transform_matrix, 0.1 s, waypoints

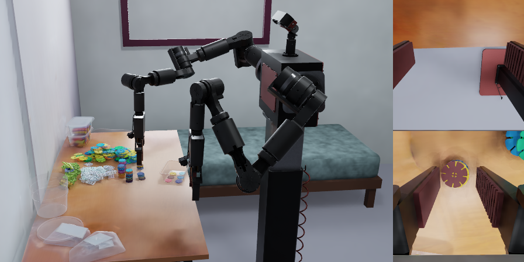R 578 -81 42, 3 0 -100, -10 -100 0, 38. L 383 458 146, 4 -1 -100, 0 -100 1, 86. Camera 514 1776 855, -10 -93 -34, -99 11 0
right matrix: 0.995 -0.097 0.031 0.578 -0.097 -0.995 0.002 -0.081 0.031 -0.005 -1.000 0.042; gripper: 0.038
left matrix: 0.999 -0.003 0.036 0.383 -0.003 -1.000 -0.015 0.458 0.036 0.015 -0.999 0.146; gripper: 0.086

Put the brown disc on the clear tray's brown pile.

right matrix: 0.995 -0.094 0.032 0.579 -0.094 -0.996 0.000 -0.081 0.032 -0.003 -0.999 0.040
left matrix: 0.999 -0.003 0.035 0.383 -0.002 -1.000 -0.015 0.458 0.035 0.015 -0.999 0.146
